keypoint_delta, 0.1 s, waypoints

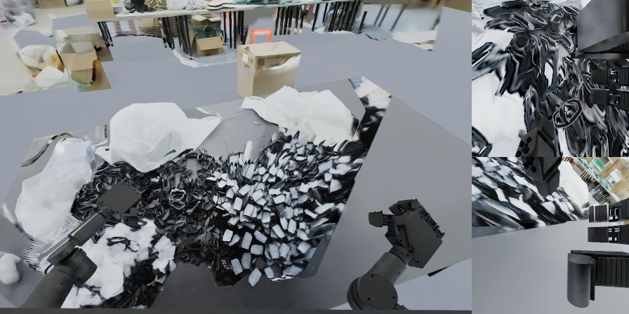R 457 610 360, -15 69 71, -99 -6 -14, 57, tips -59 -58 142, -74 -124 140, -50 -142 138, -6 -90 63. L -397 762 485, -17 99 0, -5 0 100, 73, tips -58 72 136, -72 153 129, -50 178 130, -11 105 33. Base. Camera 831, 0 70 71, 100 0 0

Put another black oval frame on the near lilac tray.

R499501499505500502496499500t500499500i501501500m500501500r500500500 L499510508501501504498500495t500500500i501499500m500500500r500500500 B500500500
